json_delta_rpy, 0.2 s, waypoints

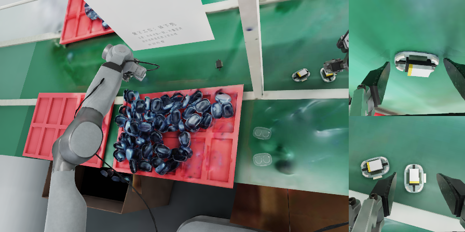R 698 -394 91, 44 12 -89, 26 -97 0, 53. L 763 407 13, 30 43 -85, -88 47 -8, 65. Camera 304 -200 861, 25 38 -89, 11 -93 -36

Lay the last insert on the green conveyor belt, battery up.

{"right": {"position": {"x": 0.0, "y": 0.2, "z": -0.1}, "rotation": {"roll": -0.1, "pitch": 0.0, "yaw": 0.0}}, "left": {"position": {"x": 0.3, "y": 0.9, "z": 0.3}, "rotation": {"roll": 0.1, "pitch": 0.0, "yaw": 0.1}, "grip": 0.71}}
